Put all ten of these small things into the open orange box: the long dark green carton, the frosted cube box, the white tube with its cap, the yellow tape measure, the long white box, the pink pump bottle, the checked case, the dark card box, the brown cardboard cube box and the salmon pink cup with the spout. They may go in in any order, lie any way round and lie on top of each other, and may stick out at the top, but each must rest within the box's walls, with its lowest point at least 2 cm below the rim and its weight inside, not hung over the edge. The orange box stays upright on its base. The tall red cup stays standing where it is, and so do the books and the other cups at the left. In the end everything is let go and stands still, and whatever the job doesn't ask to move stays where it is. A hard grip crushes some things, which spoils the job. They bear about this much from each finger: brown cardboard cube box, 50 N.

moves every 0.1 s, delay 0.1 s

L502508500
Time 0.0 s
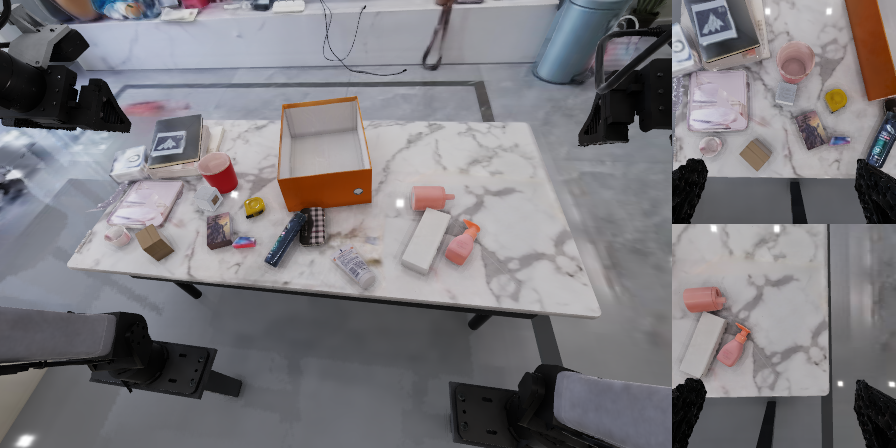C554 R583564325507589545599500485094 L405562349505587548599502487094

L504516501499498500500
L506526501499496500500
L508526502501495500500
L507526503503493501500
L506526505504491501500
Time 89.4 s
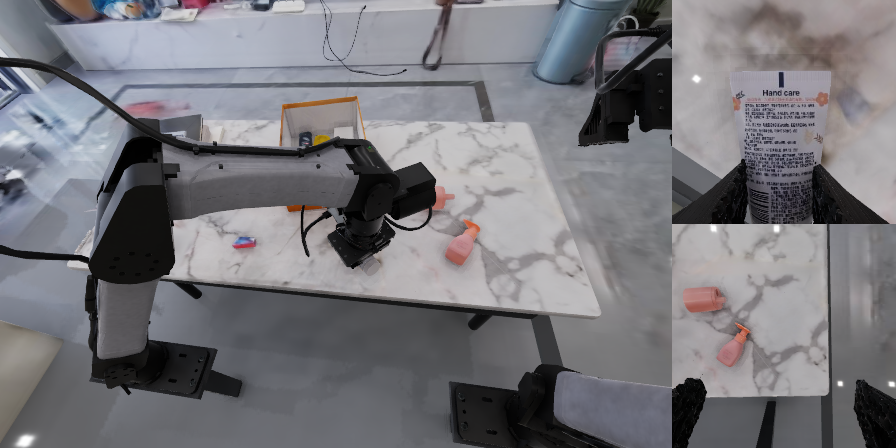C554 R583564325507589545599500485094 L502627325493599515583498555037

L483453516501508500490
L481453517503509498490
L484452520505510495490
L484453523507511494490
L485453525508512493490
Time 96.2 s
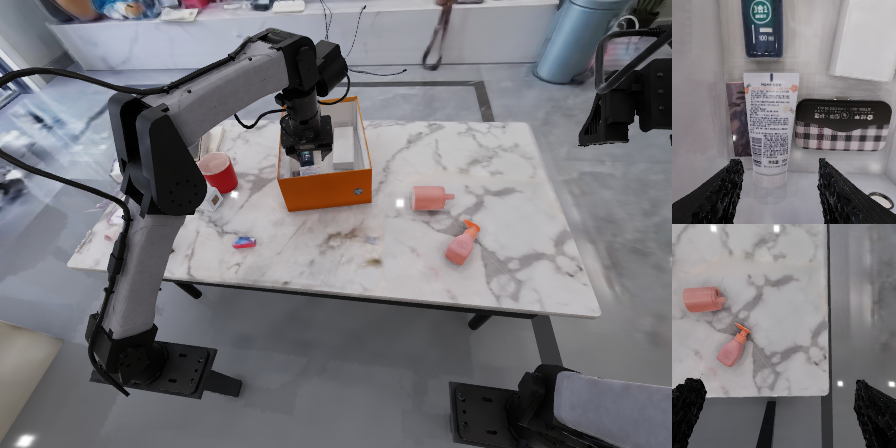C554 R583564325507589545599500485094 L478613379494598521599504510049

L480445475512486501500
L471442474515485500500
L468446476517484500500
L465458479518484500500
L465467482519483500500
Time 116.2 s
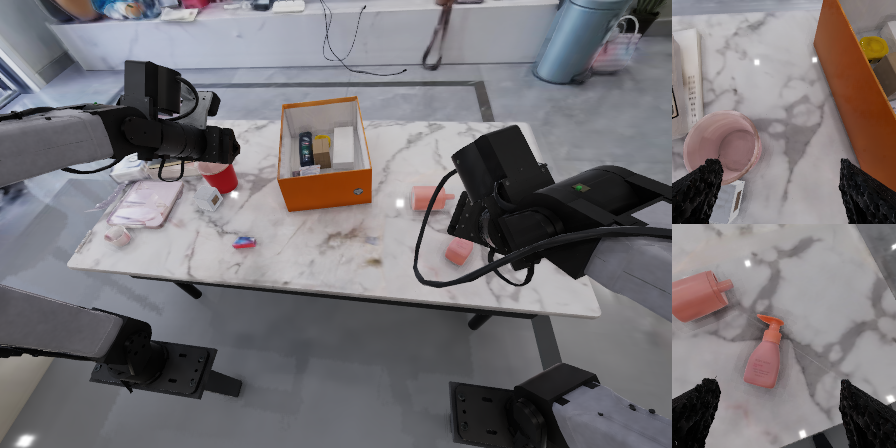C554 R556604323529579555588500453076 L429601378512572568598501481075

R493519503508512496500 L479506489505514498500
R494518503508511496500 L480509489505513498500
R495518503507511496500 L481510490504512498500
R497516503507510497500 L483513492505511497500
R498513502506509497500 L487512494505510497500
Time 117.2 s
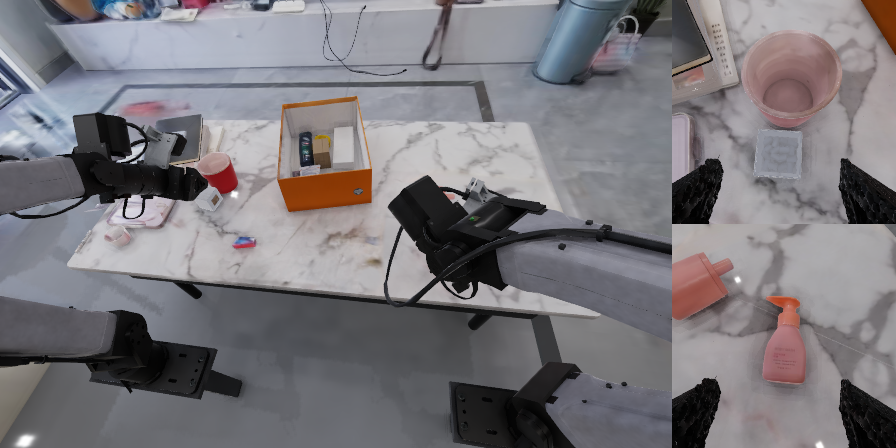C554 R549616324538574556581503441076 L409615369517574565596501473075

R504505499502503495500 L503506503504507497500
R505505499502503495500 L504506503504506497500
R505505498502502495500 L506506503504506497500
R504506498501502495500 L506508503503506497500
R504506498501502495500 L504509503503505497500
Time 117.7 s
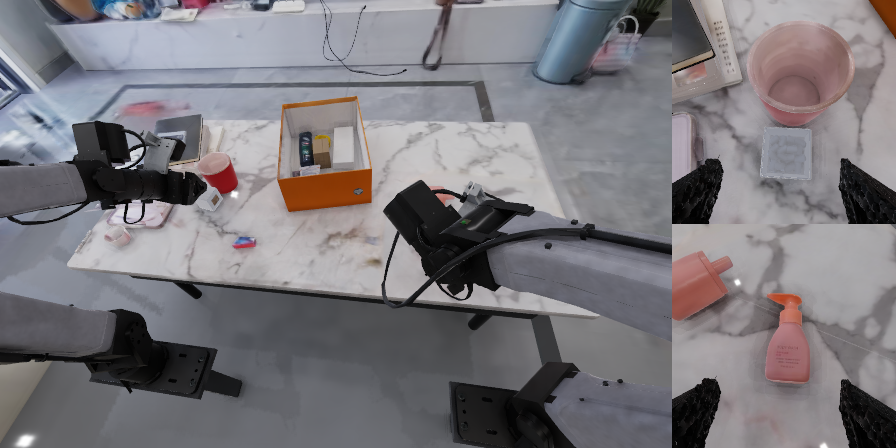C554 R548618324539573556580504440076 L407618369518573566596501472075

R504506498501502495500 L504508503503505497500
R504504499502502495500 L505505503503505497500
R505503498502502495500 L506503503503506497500
R506502498501502494500 L507501502503506498500
R507502498501501494500 L507501502503505498500
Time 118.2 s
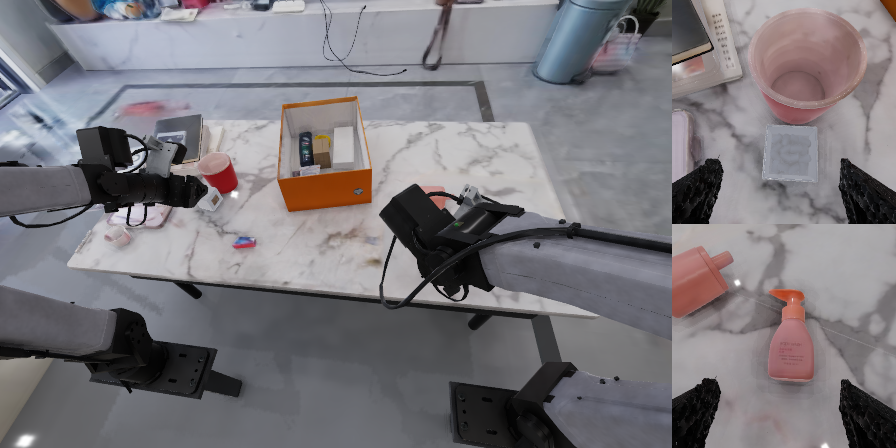C554 R547619324539573556579504439076 L406620370518573566596501472075

R507502498501501494500 L507501501503505497500
R506501498501501495500 L507501501503505497500
R505501498500501495500 L506501501502505498500
R504500498500501497500 L504500501501503498500
R503500498 L503499501
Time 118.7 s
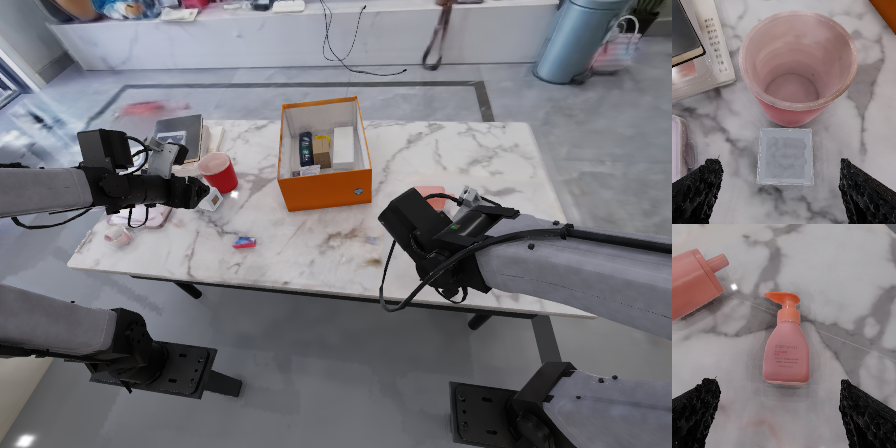C554 R548620324542571556579502439076 L408621370522571567595500469075

R502500498
hold
hold
hold
L500508501
L501515503
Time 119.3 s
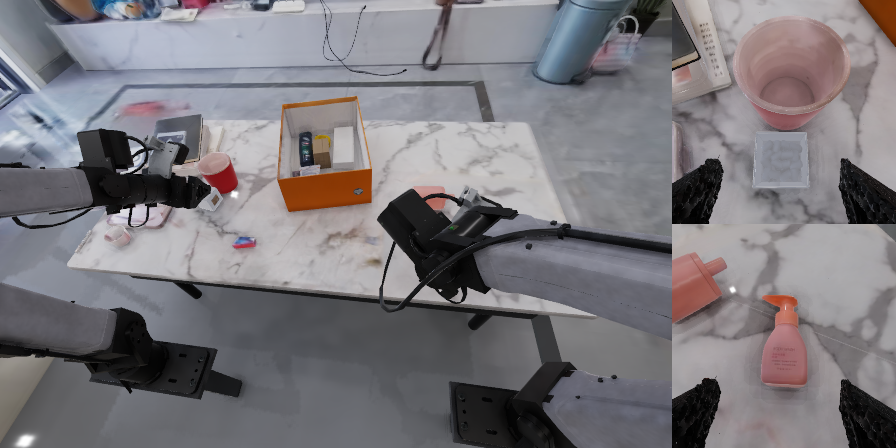C554 R548619324543570556579502438076 L408620370523570567595500467075

L501514502
L502513503
L502508506
L502509507
L501508505
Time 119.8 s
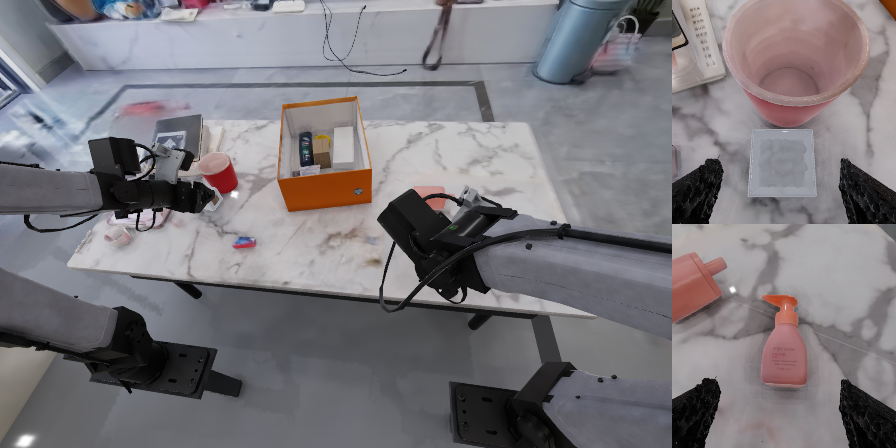C554 R548619324543570556579501438076 L408627372524571566595499467075

L501507504
L502506504
L502507504
L502508504
L503508503
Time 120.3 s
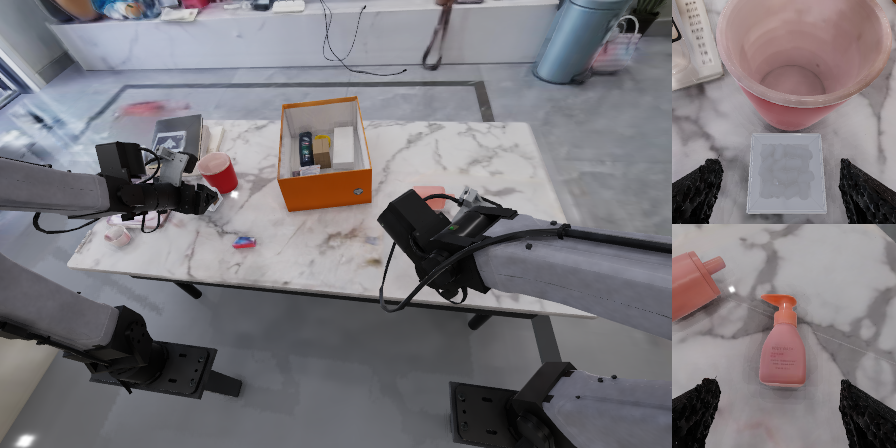C554 R549619324543571556579501438076 L408629373524571567595499467075

L502505502
L502503501
hold
hold
L501502500
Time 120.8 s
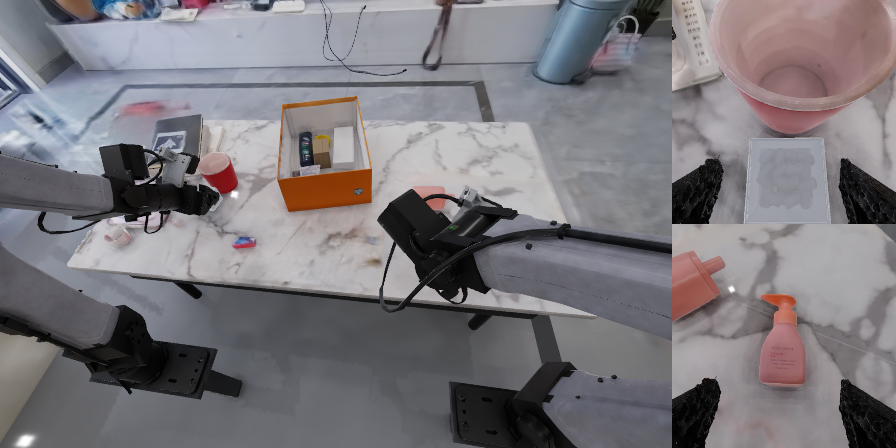C554 R549619324543571556579501438076 L408630374524570567594500467075

L501502499
L501502499
hold
hold
hold
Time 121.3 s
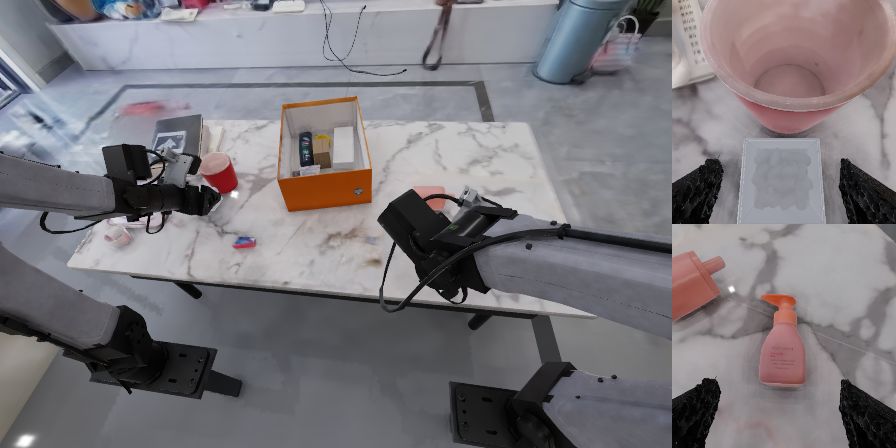C554 R549619324543571556579501438076 L409631373523571567595500467075

hold
hold
hold
hold
L500500500500500500460
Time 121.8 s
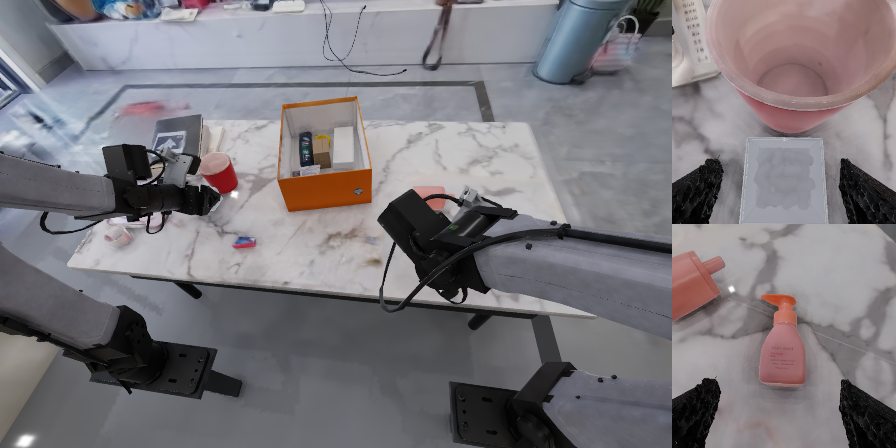C554 R549619324543571556579501438076 L409631373522571567595500469075

L500500500500500500460
L500500500500500500460
L500500500500501500460
L500500500500501500460
L500500500500501500460
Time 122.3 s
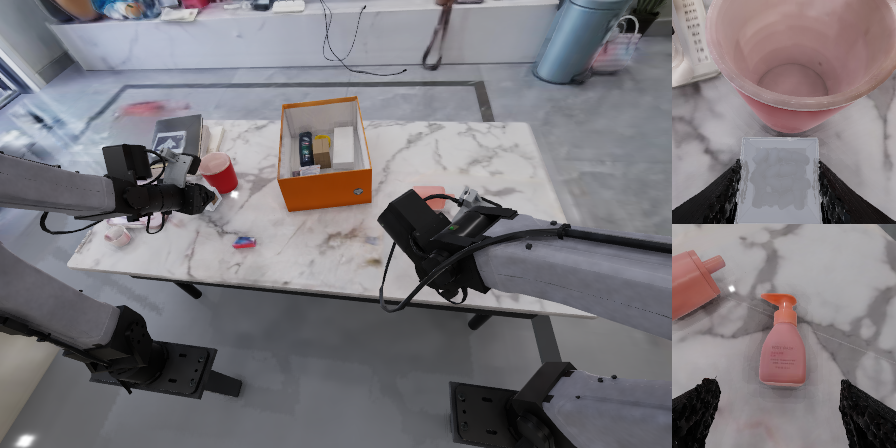C554 R549620324543571556579501438076 L409631373522571567595500469042

L496492499
L492484497
L487473495
L483462493
L483450496502502501490
L486444497503503501490
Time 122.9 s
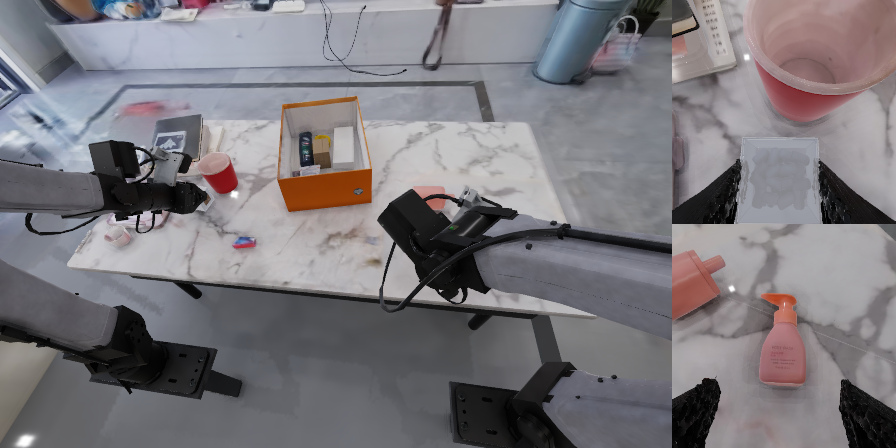C554 R549620324543571556579501438076 L404626372521572566596499471042

L496445498502504500490
L504448499500504499490
L515451502499504499490
L522453504499504499490
L529456507499503499490
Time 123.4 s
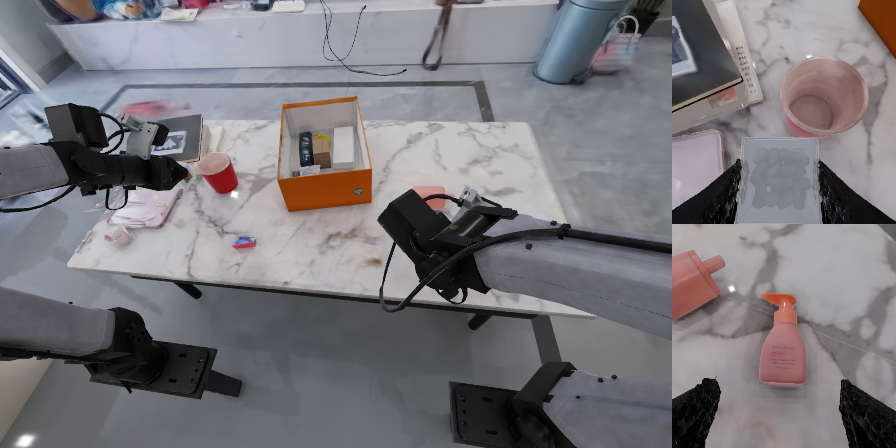C554 R549620324543571556579501438076 L403609374521570568595501470042

L529459509
L529463511
L528467513500497500490
L528473515499496500490
L528478517498495499490
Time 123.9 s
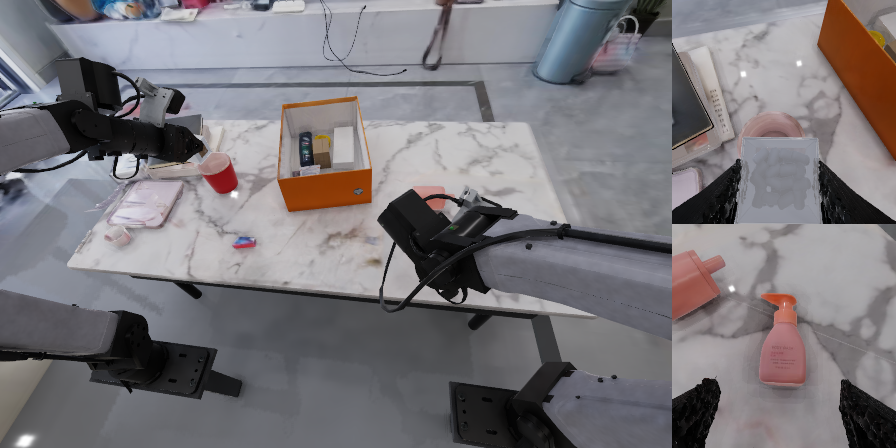C554 R549620324543571556579501438076 L418596379525569568593501464043

L528482519498490499490
L529483520498487499490
L528484521499482500490
L526484523499478500490
L524486524500475500490
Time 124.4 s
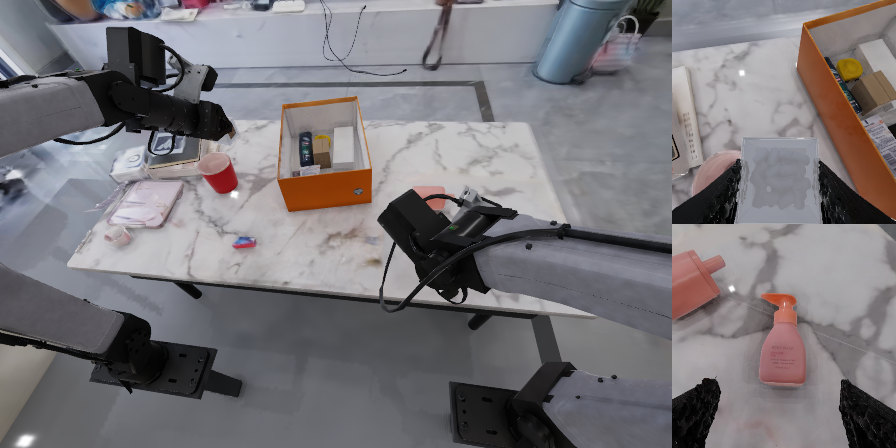C554 R549620324543571556579501438076 L434591387522570568596499471043

L523488525500474500490
L521491525500477500490
L521492524500480500490
L521495523501485501490
L522496523501489501490
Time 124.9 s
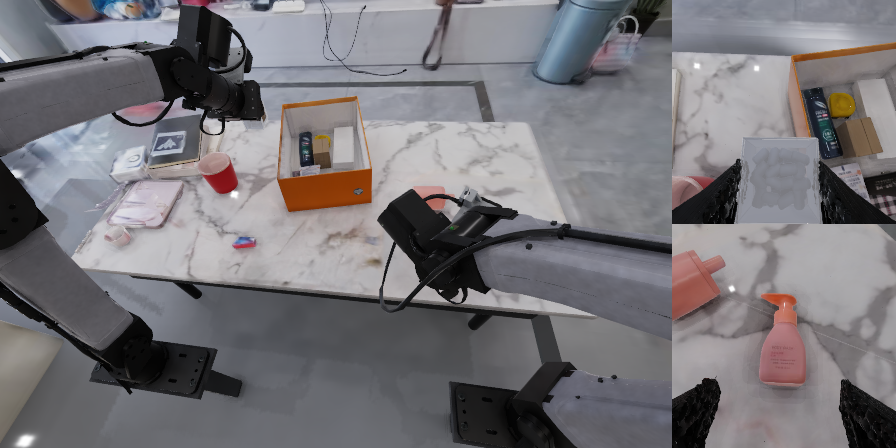C554 R549620324543571556579501438076 L449590397508571570600498490043

L523500523501492501490
L524502524500493501490
L525505523500494502490
L526507522500495502490
L525511521500496502490
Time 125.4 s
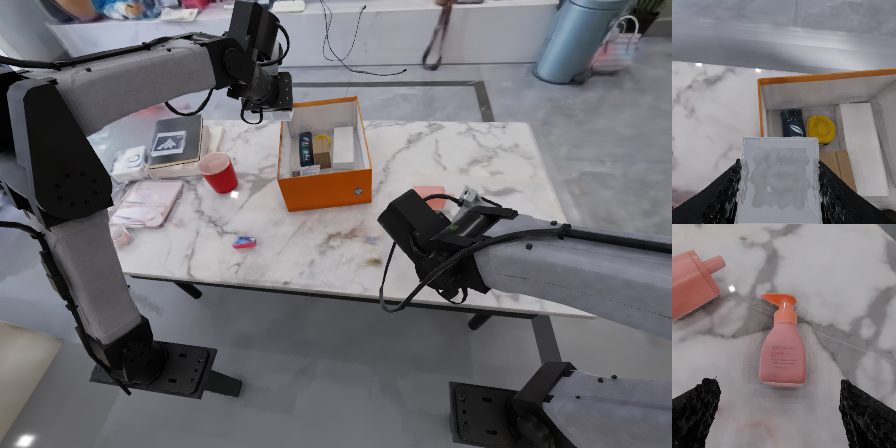C554 R549620324543571556579501438076 L463594407505571571600497495042

L523513521500496502490
L520517521500496502490
L519520520500496502490
L517524519500496502490
L515527518501497502490
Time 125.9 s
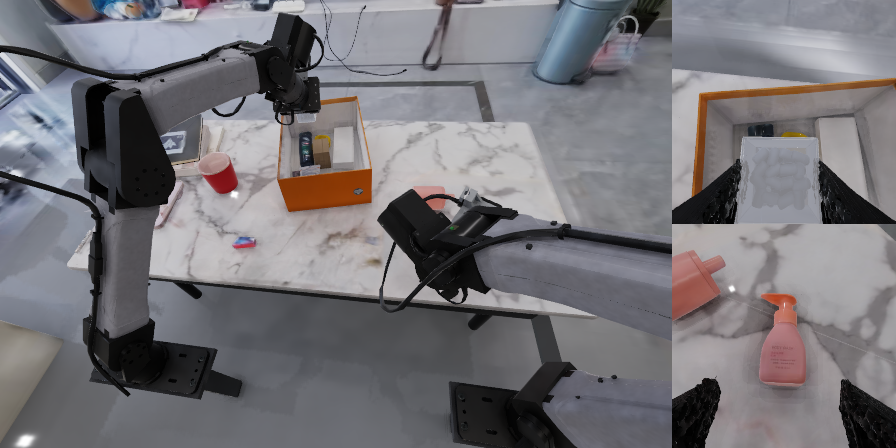C554 R549620324543571556579501438076 L475603416505571570600497496042

L511530515501497502490
L507527514501497502490
L505516515504497501490
L504507515505497500490
L504503514506497499490
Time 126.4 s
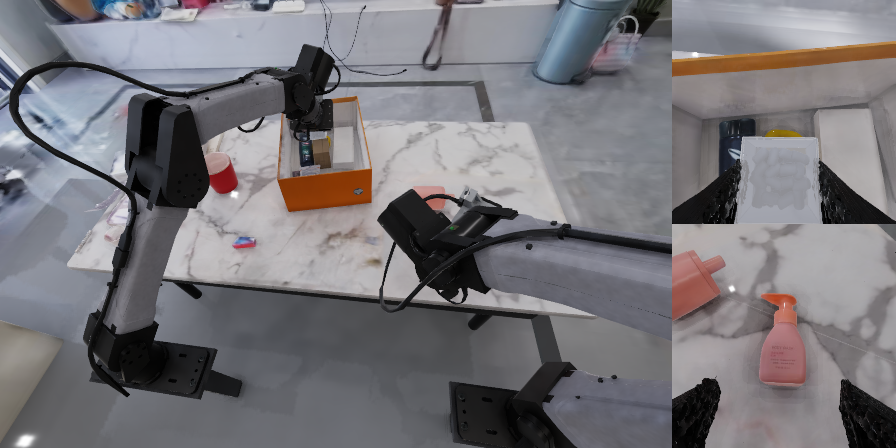C554 R549620324543571556579501438076 L479618418502574567600500496042

L504503513506497499490
L503504512505497499490
L502501510505497500490
L501501509504497500490
L501501509504498500490
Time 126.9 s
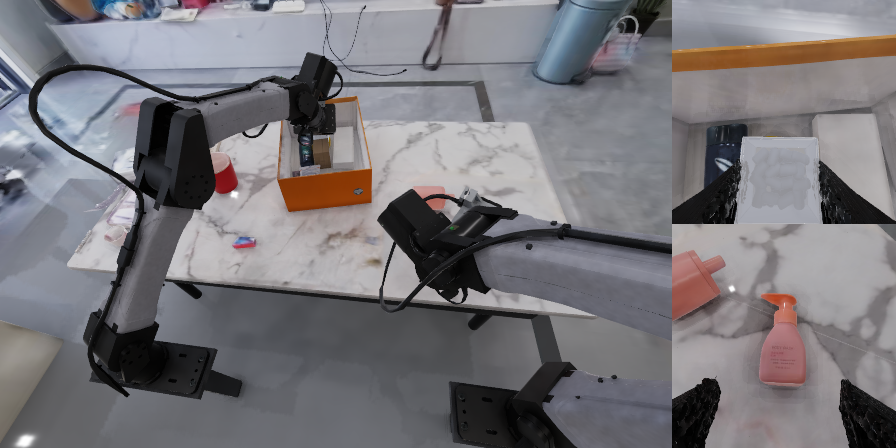C554 R549620324543571556579501438076 L480622420503573568600499497043

L501503509504498500490
L501504509504498500490
L500506508503498501490
L499505507502498501490
L499503506502498501490
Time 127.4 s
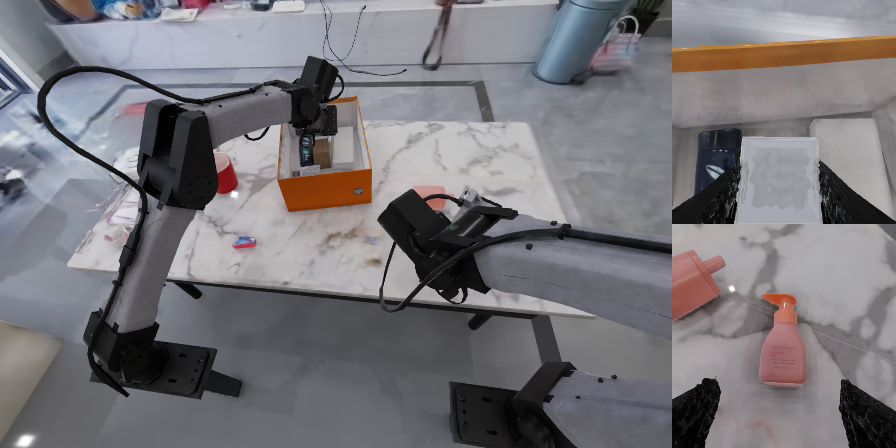C554 R549620324543571556579501438076 L481623421503572569600498497043

L499499506503498501490
L499496506503498501490
L499496506503498501490
L499496506503498501490
L499496506503498500490
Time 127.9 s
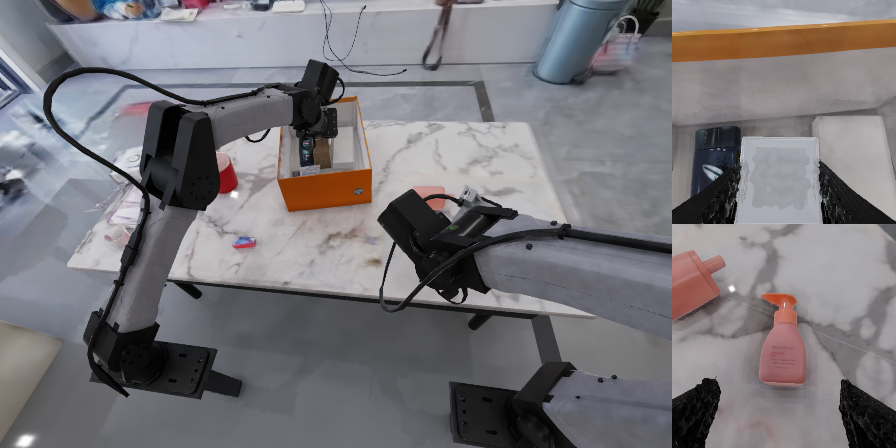C554 R549620324543571556579501438076 L480625422502572569600499497043

L500495505503498500490
L500495503
L500497502
hold
hold
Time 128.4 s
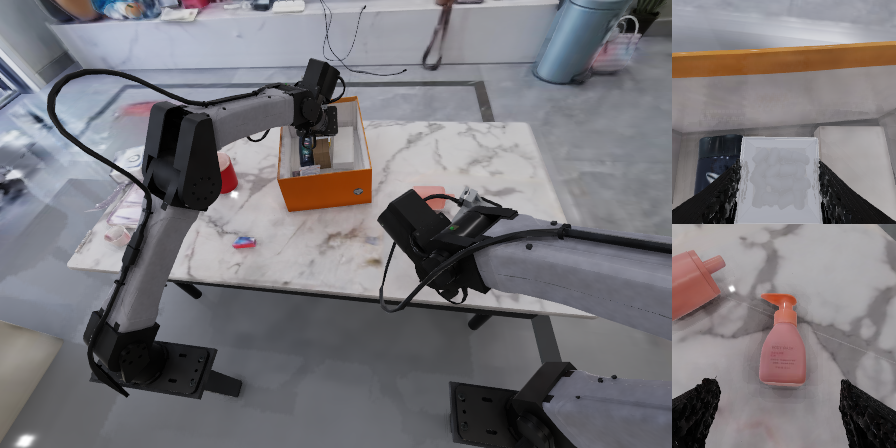C554 R548620324543571556579501438076 L480624423501570571600500499043

hold
hold
L500501499499500500514
L500501499499500500512
L500501499499501500511
hold
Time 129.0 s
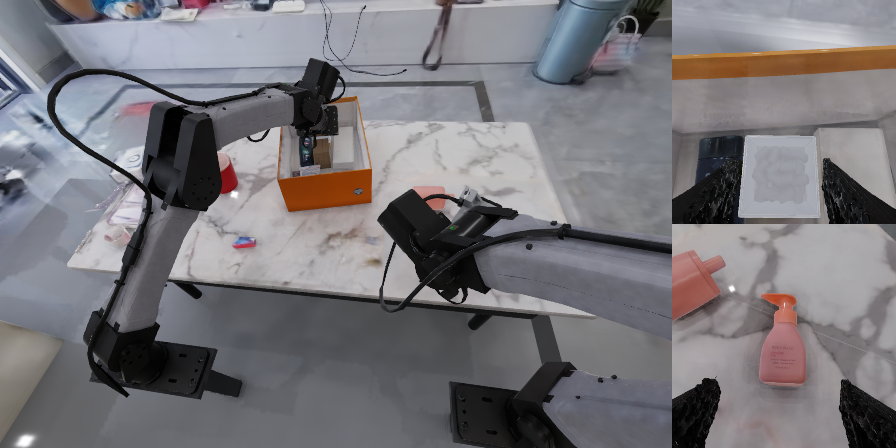C554 R548620324543571556579501438076 L480624423501570571600499500054

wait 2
L500492498
L500483497
L499470495499499499500
L499461493
L497454490500498497500
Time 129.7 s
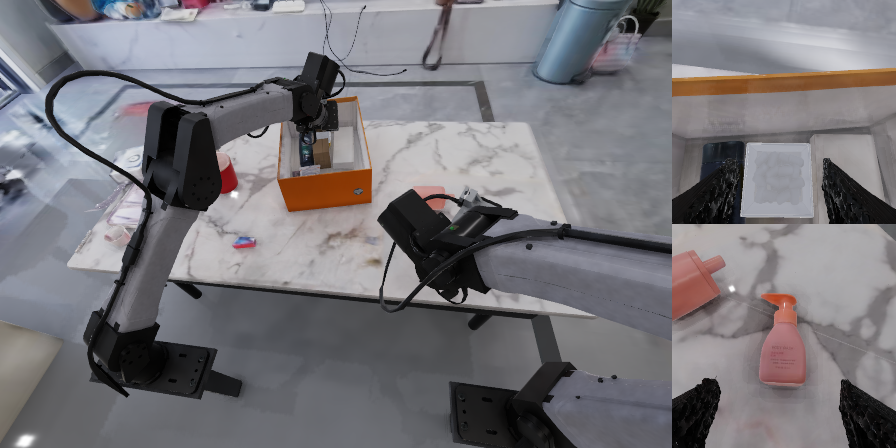C554 R548620324543571556579501438076 L481619424501569572600498500054

L497450488501498496500
L492448484503497494500
L490436483506496492500
L484429480508496490500
L481430481510496488500
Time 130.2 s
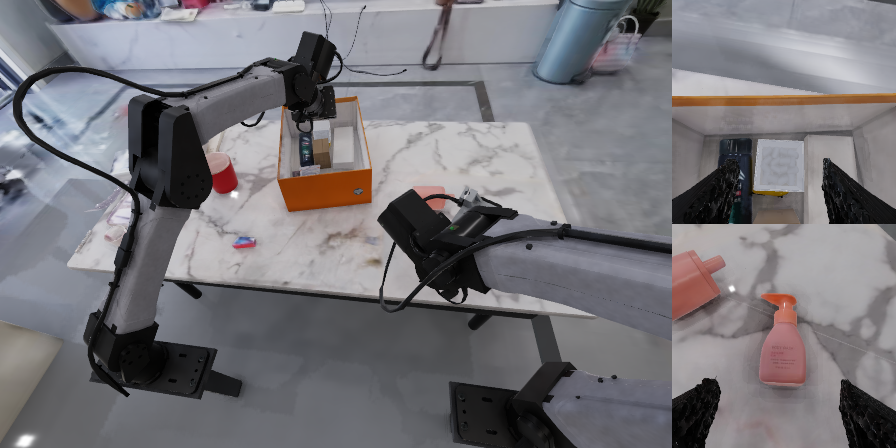C554 R548620324543571556579501438076 L479608421502569573600494503054

L475441479509496489500
L471451479508496489500
L467461478504496491500
L461467479501496492500
L459474478495496495500
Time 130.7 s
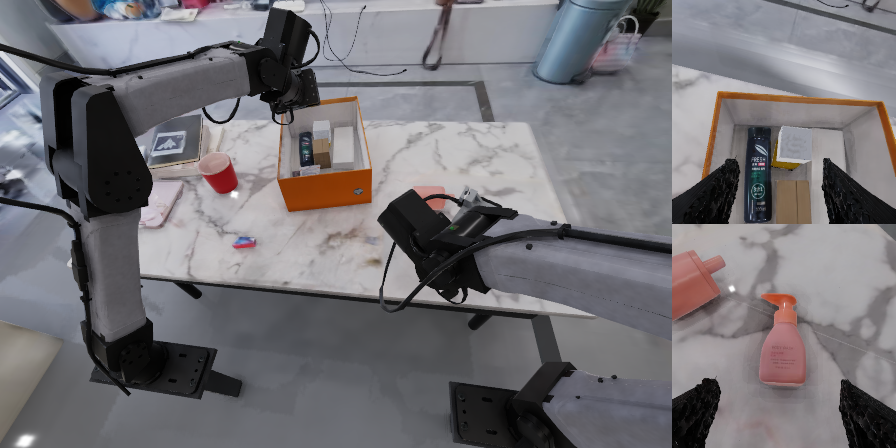C554 R548620324543571556579501438076 L471594411504565576599487506054

L459481474490497497500
L458492469482497500500
L457502464476498503500
L456506463473498504500
L456507462473497504500
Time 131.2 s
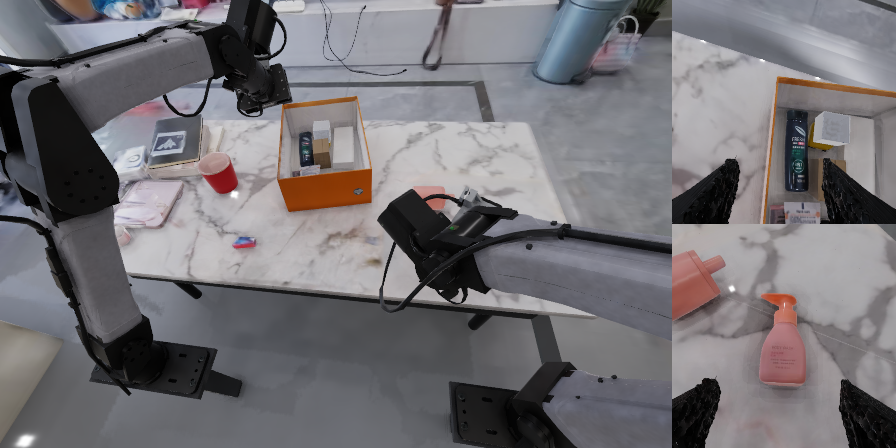C554 R548620324543571556579501438076 L456592406500575566598488514054

L458516462473497504500
L463524463474498504500
L471525467477499503500
L476524473482500502500
L481519477485500501500
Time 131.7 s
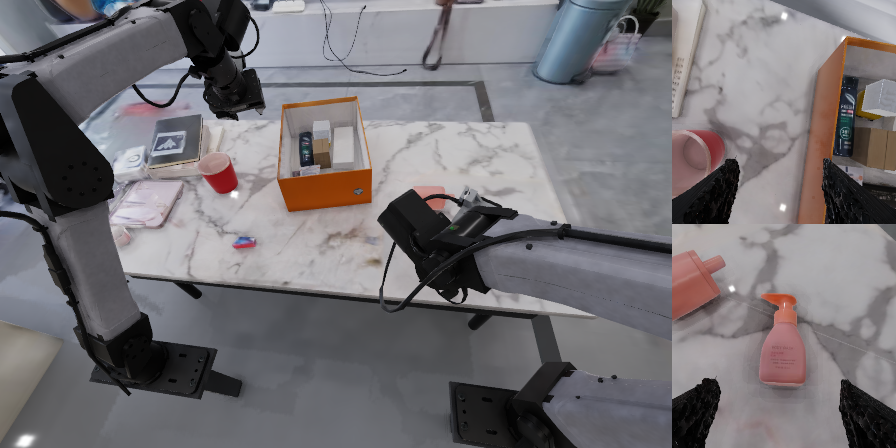C554 R548620324543571556579501438076 L443594398494588547598495521054

L482517480488501501500
L483518480488501501500
L487517480489502501500
L489515482490502501500
L489514483491502501500
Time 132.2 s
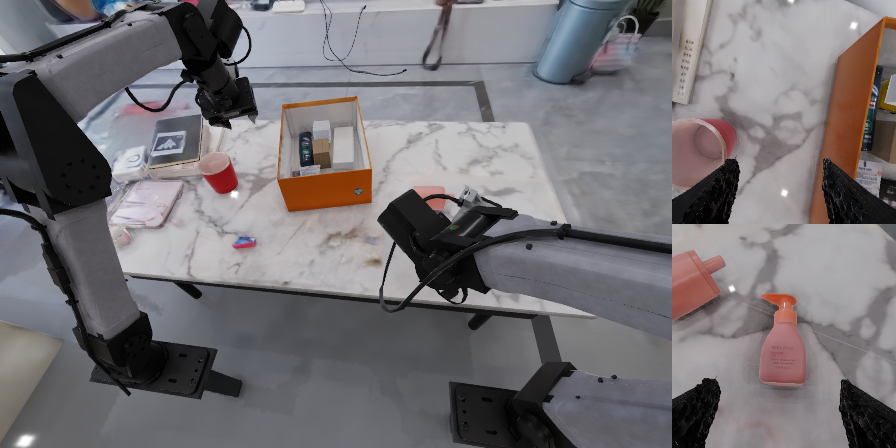C554 R548620324543571556579501438076 L439598396493591541597496524054

L488515483491502501500
L487516483491502501500
L488514484492502501500
L491509486494502501500
L493506488495503500500
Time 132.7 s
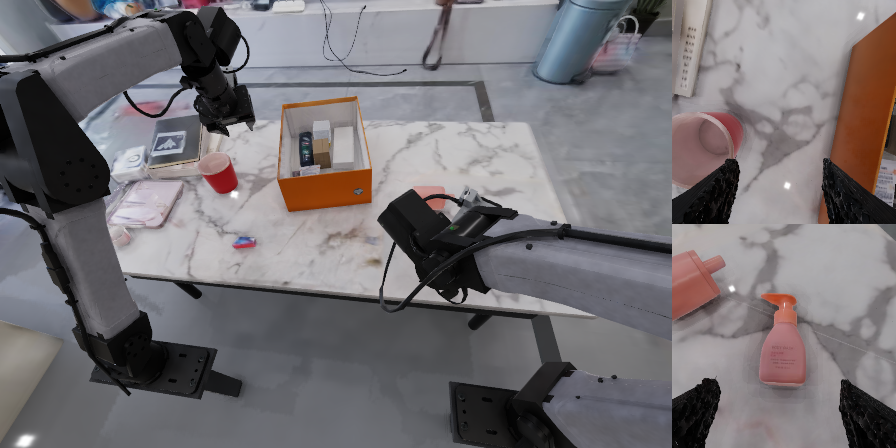C554 R548620324543571556579501438076 L436602394492593537597498524054

L495503489496503500500
L495502489496502500500
L495502490496502500500
L495502489496502500500
L495501490497502500500
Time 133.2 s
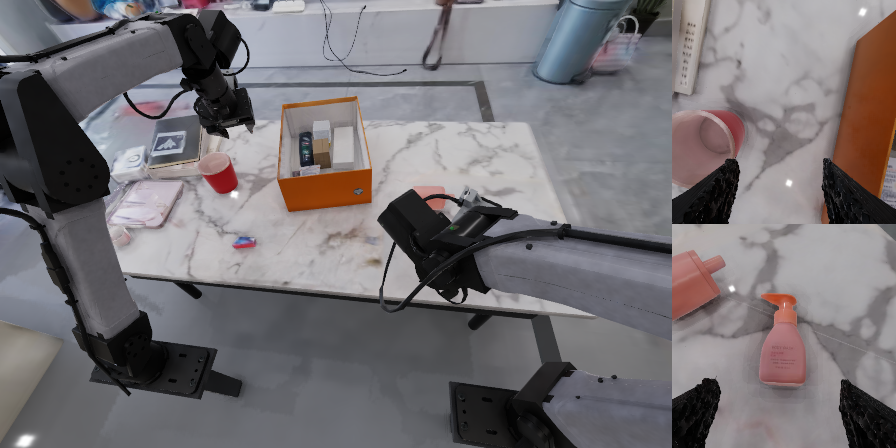C554 R548620324543571556579501438076 L436603393492593536597499523054

L496498492
L498494494
L500491496
L499492497
L499496498
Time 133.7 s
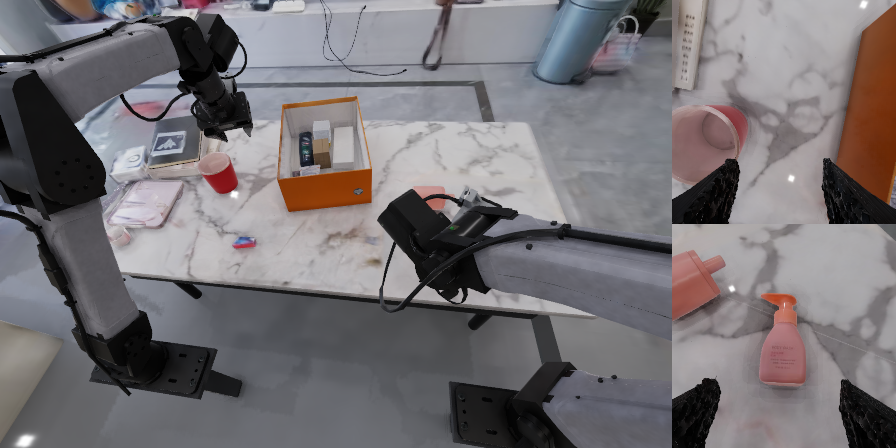C554 R548620324543571556579501438076 L435603392493594534598499522054

hold
L500502499
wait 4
R502509502
R505519504500502500500
R507527506
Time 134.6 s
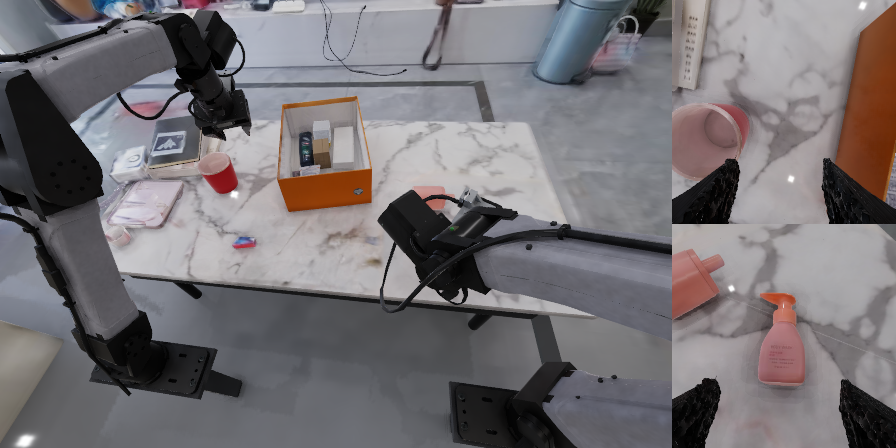C554 R549620323543571556579501438076 L435602391493594535598499522054

R506528509
R505525511
R502518511
R501515511
R502514509
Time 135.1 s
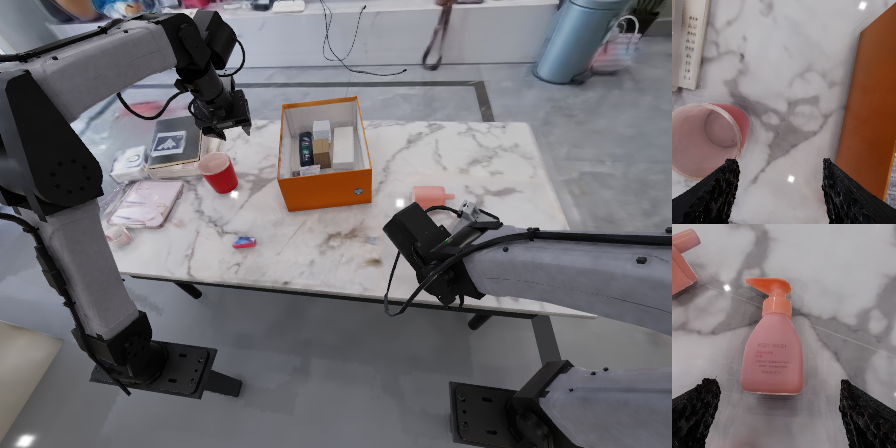C554 R551628325544571555578500437076 L435602391493594535598499522054

R503515507
R504515506
R503512506
R503512506
R503512505
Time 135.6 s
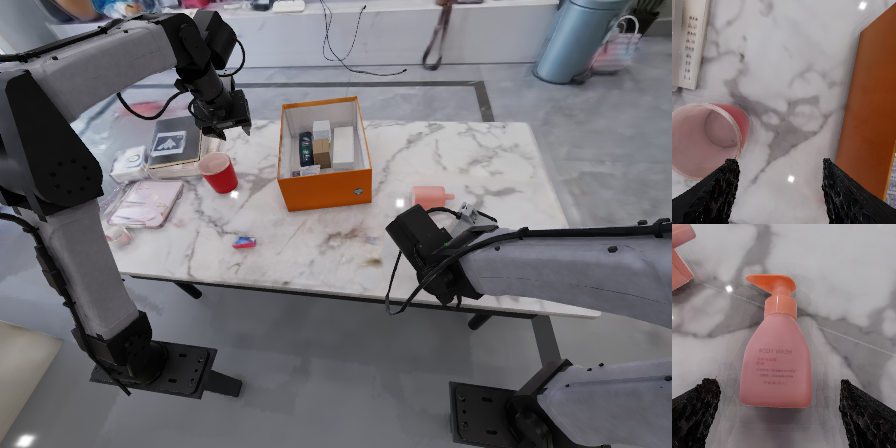C554 R551631326544570556578501437076 L435602391493594535598499522054

R503512504
R503510503
R502508503
R503507502
R503507501
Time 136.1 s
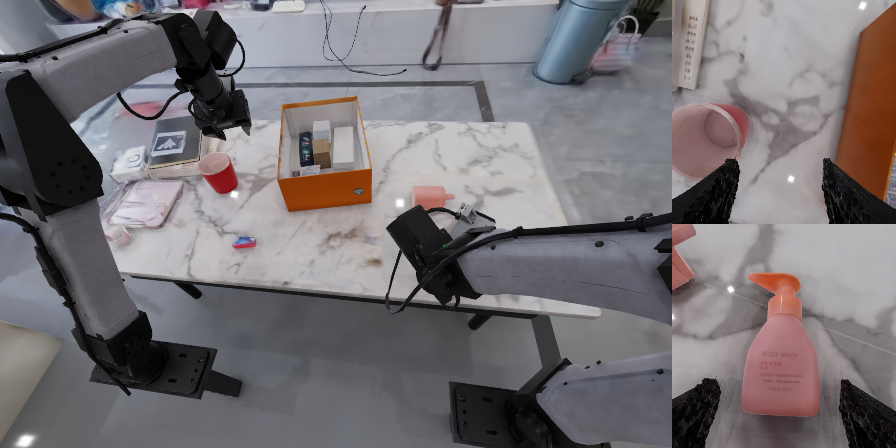C554 R551633327543570556578502438076 L435602391493594535598499522054

R503507500
R502506500
R501504500
hold
hold
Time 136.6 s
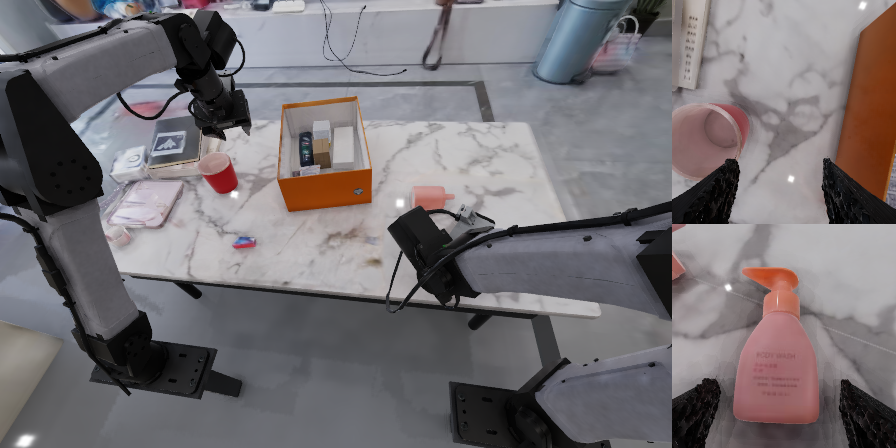C554 R552635327544571555578501437076 L435602391493594534598499522054

hold
hold
R501500500500501500460
R501500500500501500460
R501500500500501500460
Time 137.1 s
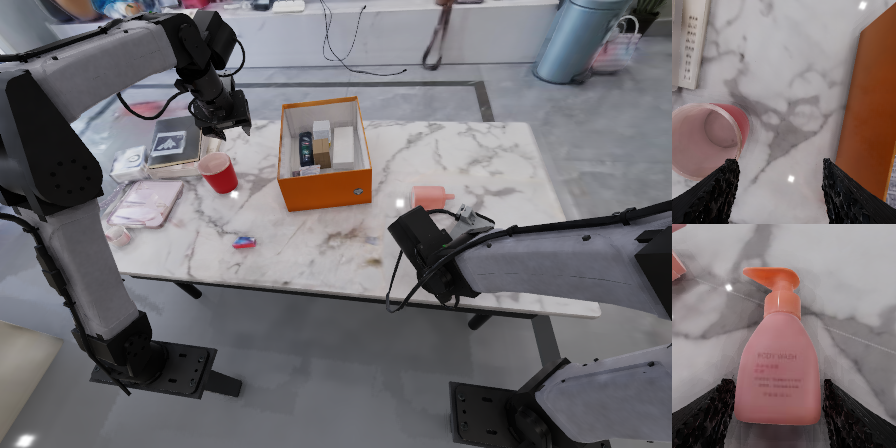C554 R552635328544571555578501437048 L435602391493594534598499522054

R500500500500501500461
R500500500500501500461
R500500500500500500461
R497492501
R494484502
R488472506
